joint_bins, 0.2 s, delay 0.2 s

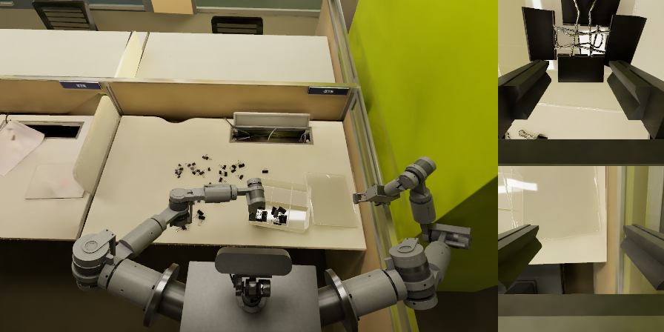R joints 128 -43 -79 -114 65 134 43, 402 -478 272, 24 3 -97, -4 -100 -4, 74. L joints 21 104 -10 -47 -62 77 16, 443 -4 44, 9 -1 -100, -99 9 -9, 57. Camera -178 8 1437, 54 1 -84, 4 -100 1

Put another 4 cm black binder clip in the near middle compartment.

128 128 128 128 128 128 128 255 126 127 127 124 127 131 126 190
